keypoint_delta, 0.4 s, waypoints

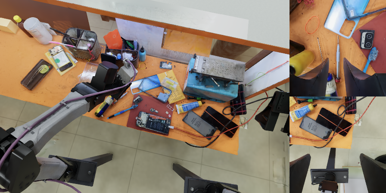R 370 447 68, 8 86 51, 99 0 -16, 87. L -105 689 243, 42 79 44, 68 4 -73, 24. Camera 774, 0 96 29, 100 0 0

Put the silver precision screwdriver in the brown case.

R500500500 L495534501498509482493510490
